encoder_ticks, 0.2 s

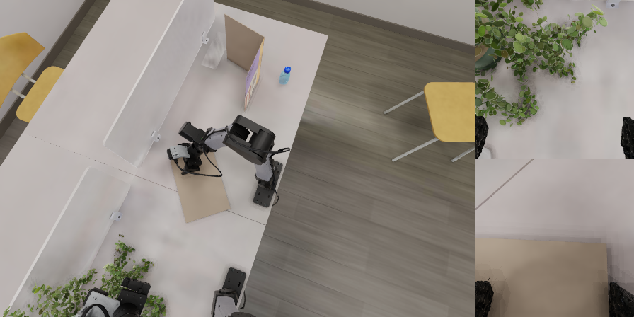R joints -7 102 44 -2 -37 -36, 370 -174 19, 47 54 -70, 66 -74 -12, 80. L joints 12 76 98 -85 6 10, 271 271 308, 46 0 -89, 0 -100 0, 94. Camera 47 9 1059, 10 -27 -96, -94 -35 0
1972,3213,2551,2024,1629,1638,80,2181,2917,3168,1084,2115,2161,94

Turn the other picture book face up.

2038,3192,2540,1988,1612,1637,80,2181,2917,3168,1084,2115,2161,94
